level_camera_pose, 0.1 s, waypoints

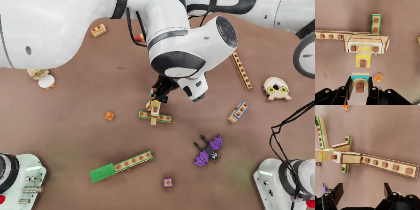R 83 671 447, -11 79 -60, -3 60 80, 78. L 12 577 283, -37 92 7, -14 2 -99, 31. Camera 790, 3 93 37, 100 -3 0
R521668362489579440497560580078 L503644321463592507486502401031

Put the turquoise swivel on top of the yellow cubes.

R521668362489579439497561579079 L505648320463593505485500401000
